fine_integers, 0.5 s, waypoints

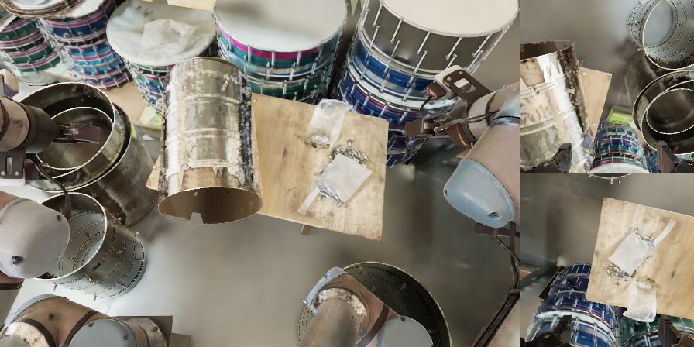R 378 -360 436, 48 -5 -88, 6 100 -2, 88. L 373 360 433, 49 -1 -87, 1 100 -1, 87. Camera 4 -4 954, 48 -1 -88, -1 -100 1
37812,-36029,43593,659,26399,-484,8760,37312,35971,43302,76,26297,-97,8696

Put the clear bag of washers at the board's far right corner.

50406,-28524,36558,9398,25429,-1905,8760,37312,35971,43302,76,26297,-97,8760
